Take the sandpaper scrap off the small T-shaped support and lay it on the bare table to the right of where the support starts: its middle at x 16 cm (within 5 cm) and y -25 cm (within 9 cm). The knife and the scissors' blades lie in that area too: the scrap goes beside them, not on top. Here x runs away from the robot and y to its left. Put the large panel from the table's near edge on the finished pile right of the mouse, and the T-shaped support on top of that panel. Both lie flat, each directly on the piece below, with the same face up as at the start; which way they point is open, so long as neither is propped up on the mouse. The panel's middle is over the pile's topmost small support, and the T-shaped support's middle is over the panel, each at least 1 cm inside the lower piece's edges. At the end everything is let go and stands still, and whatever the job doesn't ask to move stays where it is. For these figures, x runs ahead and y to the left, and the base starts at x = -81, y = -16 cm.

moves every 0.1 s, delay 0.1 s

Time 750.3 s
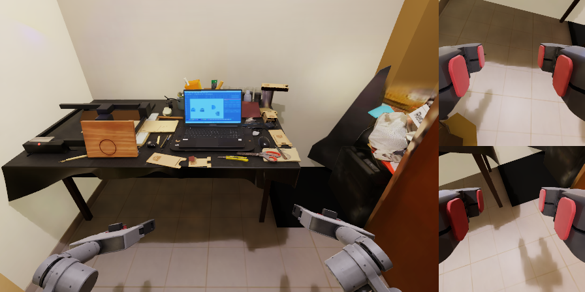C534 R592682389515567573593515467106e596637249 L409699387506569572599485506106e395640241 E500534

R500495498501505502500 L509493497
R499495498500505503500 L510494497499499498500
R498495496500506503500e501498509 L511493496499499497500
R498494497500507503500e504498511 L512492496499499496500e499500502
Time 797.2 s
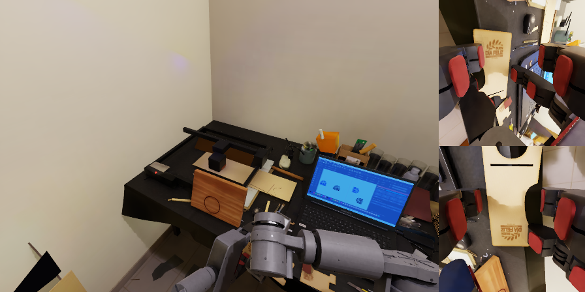C534 R540700353517594530439534428106e585606297 L526686361551558564536418545106e415637250 E500534

hold
hold
hold
L499499500
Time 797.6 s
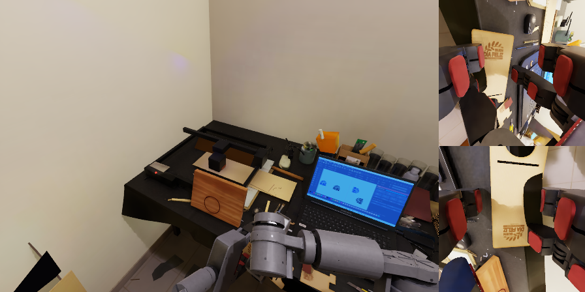C534 R540700353517594530439534428106e585606297 L526686361551558564536418545106e415637250 E500534

hold
L500499500
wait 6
R501499500
R501499501
R501499501
R501498501
R502497502
R502498502
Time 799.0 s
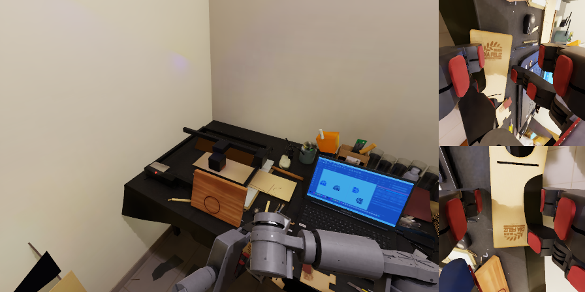C534 R541699353517594531439535428106e585606297 L526686361551557564536418545106e415637250 E500534

hold
hold
R500499499
R499500499
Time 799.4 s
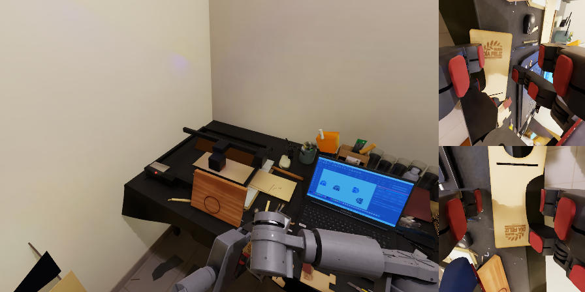C534 R541699353517594531440535428106e585606297 L526686361551557564536418545106e415637250 E500534

R499500499
R499500498
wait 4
L500499500
hold
L500498500
hold
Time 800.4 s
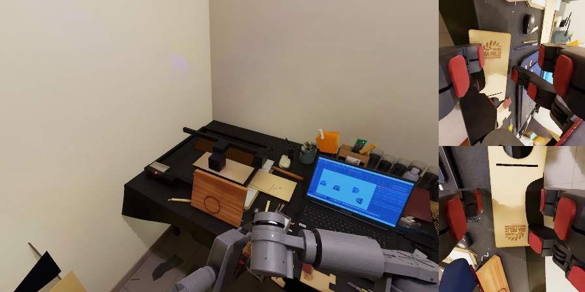C534 R541699353517594531440535428106e585606297 L526686361551557564535418545106e415637250 E500534

hold
hold
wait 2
R500500500500500500495
R500500500500500500495
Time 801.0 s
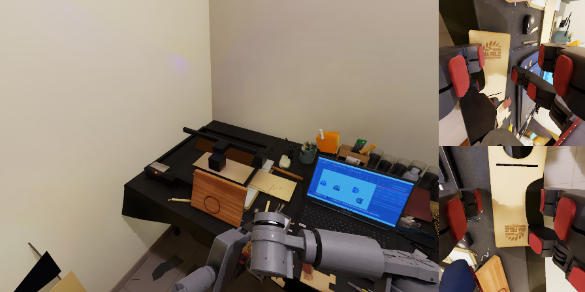C534 R541699353517594531440535428095e585606297 L526685361551557564535418545106e415637250 E500534

R500500500500500500493
R499499500500500500493
R499499500500500500493 L500497499
R500500500500500500493 L499494499
